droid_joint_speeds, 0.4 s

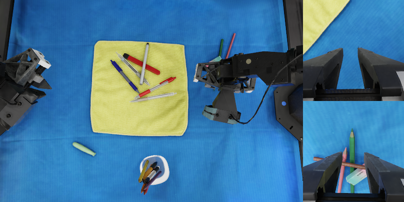R joints -6 -2 42 -10 50 -79, 61 -197 53, 13 -1 -99, 20 98 1, 26. L joints 1 -42 52 -1 58 48, 3 252 167, 0 -37 -93, -68 68 -27, 17. Camera -162 4 791, 22 -1 -98, 1 -100 2

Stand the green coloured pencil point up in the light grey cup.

[0.01, 0.00, 0.00, 0.00, 0.00, 0.01, 0.61, 0.00, 0.00, 0.00, 0.00, 0.00, 0.00, 0.74]
